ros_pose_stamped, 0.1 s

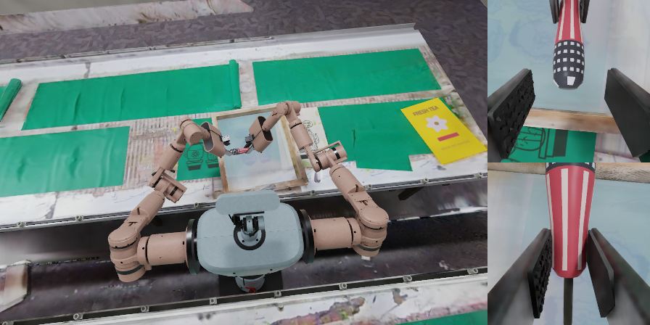R 536 -40 129, -6 47 -88, 99 17 2, 24. L 518 57 180, 11 -48 -87, -98 -18 -3, 53. Camera -179 14 1342, 47 -2 -88, -9 -100 -2
right_pose: {position: {x: 0.5362, y: -0.0400, z: 0.1289}, orientation: {x: -0.622, y: -0.743, z: -0.166, w: 0.182}}
right_gripper: {position: 0.0243}
left_pose: {position: {x: 0.5179, y: 0.0567, z: 0.1803}, orientation: {x: 0.740, y: -0.622, z: 0.203, w: 0.153}}
left_gripper: {position: 0.0529}

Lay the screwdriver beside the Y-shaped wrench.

right_pose: {position: {x: 0.5362, y: -0.0400, z: 0.1289}, orientation: {x: -0.622, y: -0.743, z: -0.166, w: 0.183}}
right_gripper: {position: 0.0000}
left_pose: {position: {x: 0.5187, y: 0.0544, z: 0.1747}, orientation: {x: 0.740, y: -0.622, z: 0.202, w: 0.155}}
left_gripper: {position: 0.0537}
